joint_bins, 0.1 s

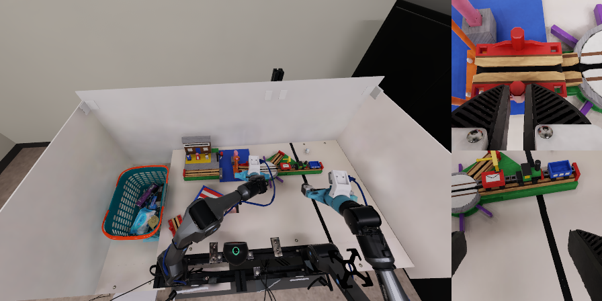R joints 1 38 -46 -10 58 14, 215 -315 227, 70 -12 -70, -17 -99 0, 89. L joints -59 122 -94 46 51 -75, 390 -65 86, 68 -2 -74, -10 -99 -6, 11. Camera -68 77 866, 62 -3 -79, -7 -100 -1

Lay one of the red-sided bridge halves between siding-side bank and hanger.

128 128 128 128 128 128 246 128 128 129 128 128 128 0
